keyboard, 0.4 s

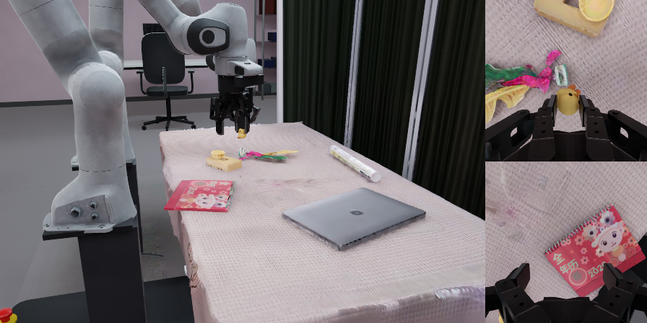R -31 276 1126, 0 100 0, -67 0 -75, 85. L -2 360 1493, -2 100 0, -92 -2 38, 26. Camera 470, 0 31 95, 100 0 0

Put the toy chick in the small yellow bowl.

L> a33 s46 x26
